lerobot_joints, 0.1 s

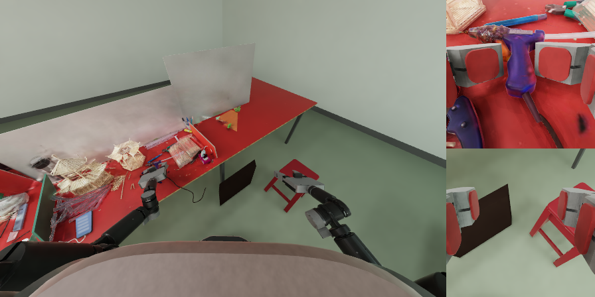R joints -108 92 -112 109 -28 -48 -154, 538 -406 60, 75 0 -67, -1 -100 -2, 106. L joints -93 -101 98 -52 90 37 -104, 614 519 20, 75 40 -53, 47 -88 0, 3. Torso joints 131. Base. Camera 81 1 808, 67 2 -74, 1 -100 -1
{"right_j1.pos": -108.1, "right_j2.pos": 92.4, "right_j3.pos": -111.5, "right_j4.pos": 109.4, "right_j5.pos": -27.8, "right_j6.pos": -48.3, "right_j7.pos": -154.2, "right_grip.pos": 100, "left_j1.pos": -93.4, "left_j2.pos": -100.6, "left_j3.pos": 98.5, "left_j4.pos": -52.4, "left_j5.pos": 89.7, "left_j6.pos": 36.7, "left_j7.pos": -103.7, "left_grip.pos": 2, "t1.pos": 130.6, "forward.pos": 0.0, "left.pos": 0.0, "turn_left.pos": 0.0}

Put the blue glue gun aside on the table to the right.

{"right_j1.pos": -108.1, "right_j2.pos": 92.4, "right_j3.pos": -111.5, "right_j4.pos": 109.4, "right_j5.pos": -27.9, "right_j6.pos": -48.3, "right_j7.pos": -154.2, "right_grip.pos": 100, "left_j1.pos": -91.6, "left_j2.pos": -103.0, "left_j3.pos": 97.0, "left_j4.pos": -59.4, "left_j5.pos": 85.4, "left_j6.pos": 36.8, "left_j7.pos": -94.1, "left_grip.pos": 0, "t1.pos": 130.6, "forward.pos": 0.0, "left.pos": 0.0, "turn_left.pos": 0.0}
